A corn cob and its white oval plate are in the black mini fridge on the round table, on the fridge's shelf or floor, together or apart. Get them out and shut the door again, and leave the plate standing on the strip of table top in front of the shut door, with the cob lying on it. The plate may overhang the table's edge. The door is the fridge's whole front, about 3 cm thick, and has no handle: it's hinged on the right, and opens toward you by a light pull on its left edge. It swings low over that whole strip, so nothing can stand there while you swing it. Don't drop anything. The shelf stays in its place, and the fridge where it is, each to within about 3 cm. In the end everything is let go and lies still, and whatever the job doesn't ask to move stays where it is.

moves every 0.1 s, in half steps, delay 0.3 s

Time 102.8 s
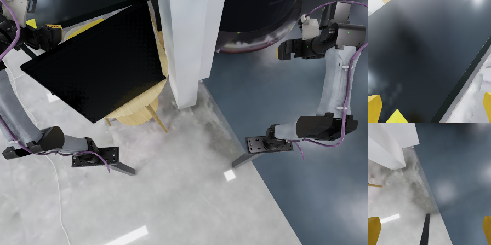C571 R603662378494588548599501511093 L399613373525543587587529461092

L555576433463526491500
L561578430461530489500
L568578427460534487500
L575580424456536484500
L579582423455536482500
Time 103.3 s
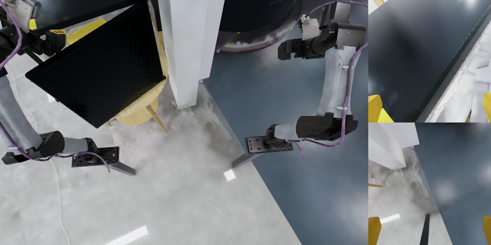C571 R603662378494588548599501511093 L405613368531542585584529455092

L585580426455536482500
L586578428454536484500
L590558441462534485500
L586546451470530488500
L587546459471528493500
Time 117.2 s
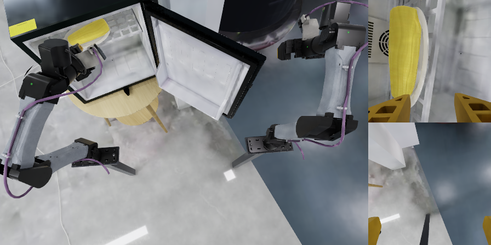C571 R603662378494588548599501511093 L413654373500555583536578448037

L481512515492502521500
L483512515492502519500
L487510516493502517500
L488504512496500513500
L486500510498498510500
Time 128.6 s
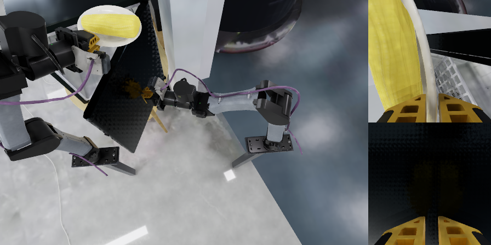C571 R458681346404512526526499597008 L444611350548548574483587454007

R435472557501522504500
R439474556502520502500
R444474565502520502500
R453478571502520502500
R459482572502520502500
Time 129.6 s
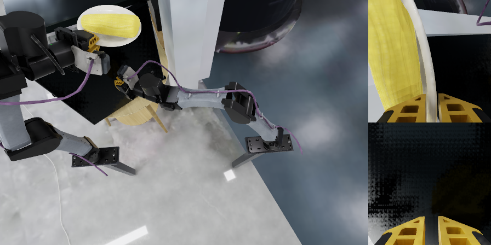C571 R432680361410511543543498590008 L444611350548548574483587454007

R495486550500512500500
R498486542500510500500
R497488538502510502500
R495490538501508504500
R493492537501508504500
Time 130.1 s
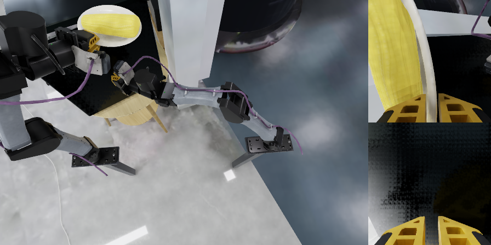C571 R429680366412511545546498589008 L445611350548548574483587454007

R493492537501508504500
R500488535501508504500
R504484531501508504500
R507482530501506504500
R505480527501506504500
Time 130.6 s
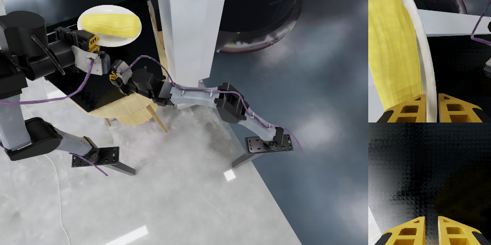C571 R427681367412511546546498589008 L445611350548548574483587454007

R505480527501506504500
R506482525501506504500
R506486521502506502500
R504492513
R503494507
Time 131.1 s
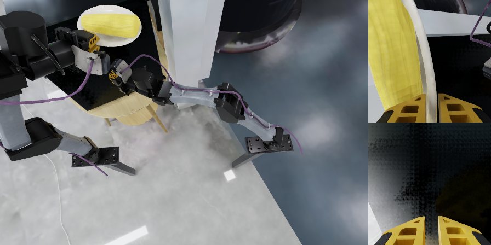C571 R427680369412510547547499588008 L444611350548548574483587454007

R503494509
R503494509
R503494507
R531488499503502505500
R558482492503502509500
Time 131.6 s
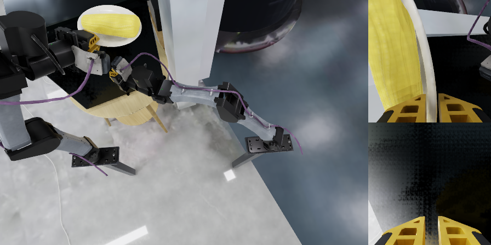C571 R427680370413510548548499588008 L444611350548548574483587454007

R571478489503502509500
R582436476505498515500
R582392460508494524500
R589382449509490526500
R567390453509490526500
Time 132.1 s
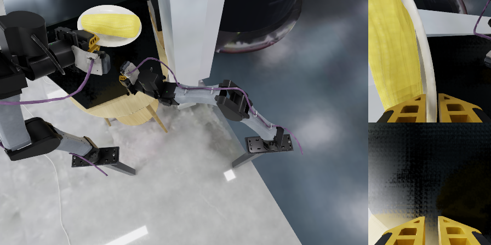C571 R435692372416518551551497586008 L444611350548548574483587454007

R567410457508490522500 L503514496502498500494
R573434458505490515500 L505528493502494500494
R589452455502490511500 L506538491502492498494
R571444458504490513500 L500512498508488491494
R570434462503492515511 L497510504510482488494
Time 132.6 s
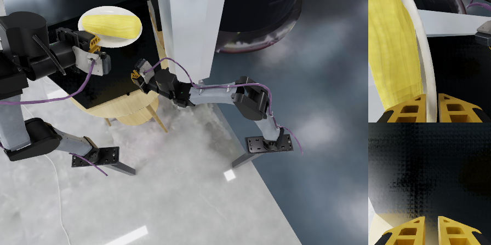C571 R450683369416512552552498585008 L445613349547550573481586453007

R576438463504492513511 L500520502508480487494
R592450462501494508506 L503540496504480491494
R573452466501492508500 L498524502504480491494
R571458468499494506515 L497526506506476489494
R575474465498494502515 L495534507506474489494
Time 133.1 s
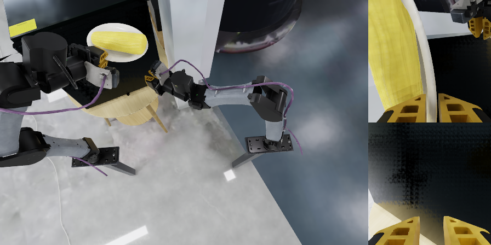C571 R465682367417514554554498584018 L447624346544553572479585451007

R592494464495494495508 L496552501504472491494
R577494467495494493500 L491536504506474489494
R577492467493494493516 L492538509506470487494
R581496466493494493516 L490546510508464487494
R594506462492494490508 L490560508508462489494
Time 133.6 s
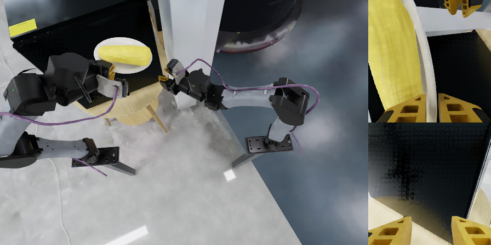C571 R480678367419514557557498582034 L448635343538555574481583448007

R573504465493492493500 L488544510508466489494
R572504464493492495515 L485544514508464487494
R576510463491492492515 L483546513511462486494
R590518461490492490508 L484562511510460490494
R570512464491490492500 L484546509510466492494
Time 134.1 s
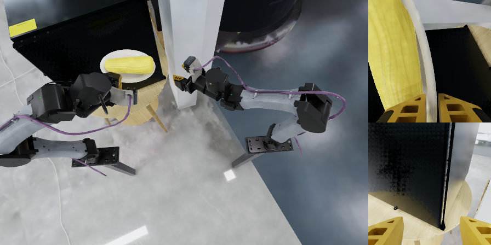C571 R495675367422517561561498579053 L449648343529556578487583445007

R568512461491490492516 L484550511510464492494
R570522462490490490516 L487558514511462494494
R586528461488490488508 L490580512509458497494
R568524461490490490500 L490564512508466499494
R564518463491490492514 L486564510510464500494
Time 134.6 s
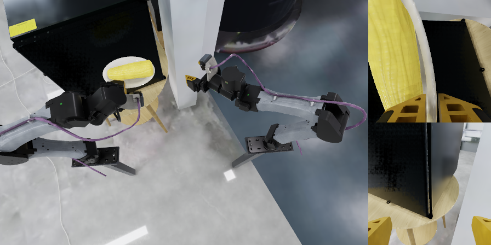C571 R510673367426520564565498576076 L449659343519555581498583444007

R563518467492490490514 L478564508513462498494
R574518471492494488507 L476578508514460502494
R550518468494492491500 L476588508513460504494
R521528463494486491500 L476586508514460502494
R501538464494482491500 L476580508516460501494
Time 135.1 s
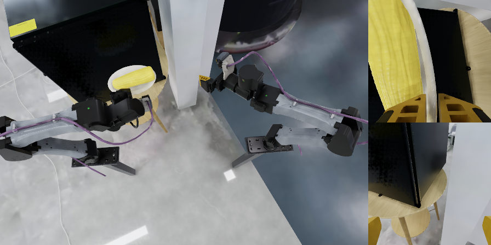C571 R527669368430523568570499571093 L450677343503557582509581443007

R496538465494482491500 L476578510516466501494
R496532467495484493500 L474580509518470503494
R496530469495484493500 L472578509518474503494
R497522471497486495500 L472578511517480505494
R498508479500490498500 L470578511517484505494
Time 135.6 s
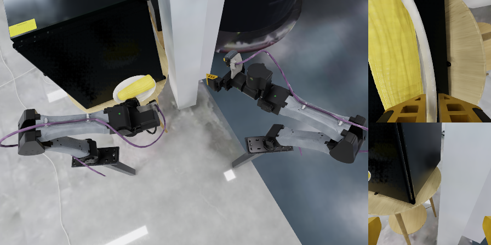C571 R530669367431524568570500571093 L450694343489559580519580444007

R498500487502494500500 L469576513519488508494
R499498496 L469578515519492509494
L469578517517494509494
L469572517517494509494
L470544517517494509494
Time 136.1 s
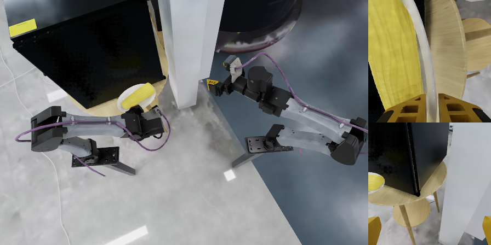C571 R531673364428527564566499575093 L449713343482559579526580446007

L471536515516496511494
L467532514516496513494
L461536513515496517494
L457532513515496519494
L457522513515498519494
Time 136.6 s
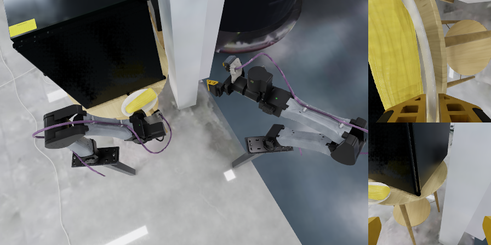C571 R531673364428528563566499575093 L450726344484559579530580447007

L459510513515498519494
L459508511513498521494
L459508511510498522494
L456510508510498524494
L454512508508498526494
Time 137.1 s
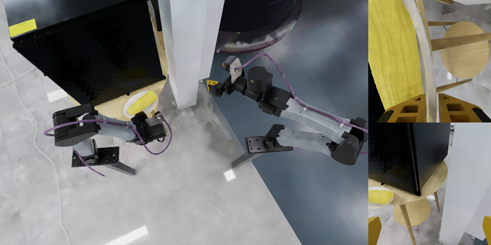C571 R531673364428528563566499576093 L450733345484559579531579448007

L454514506508498526494
L455512504506498525494
L455510502506496523494
L455510502504496521494
L455508500505496519494
